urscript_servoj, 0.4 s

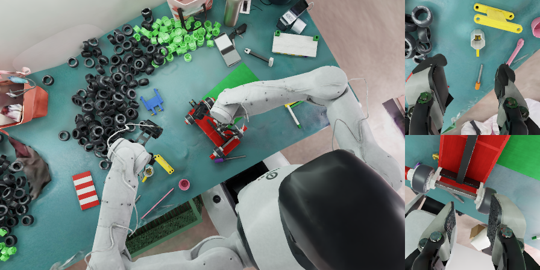R joints -3 -76 -12 -84 12 38 73, 327 11 145, -20 7 -98, 51 -84 -17, 35. L joints -12 -21 12 -107 5 -23 -79, 371 338 255, 0 0 -100, -86 -50 0, 49. Camera 296 130 1265, 4 -2 -100, -48 -88 0
servoj([-0.0609, -1.3303, -0.2066, -1.4739, 0.2162, 0.6682, 1.2675]) # right
rq_move(180) # right
servoj([-0.2067, -0.3586, 0.2133, -1.8642, 0.0796, -0.4091, -1.3839]) # left
rq_move(151) # left

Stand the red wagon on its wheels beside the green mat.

servoj([-0.0525, -1.4915, -0.2460, -1.2884, 0.2768, 0.8671, 1.2799]) # right
rq_move(179) # right
servoj([-0.2360, -0.3608, 0.2449, -1.8618, 0.0773, -0.4095, -1.3786]) # left
rq_move(150) # left
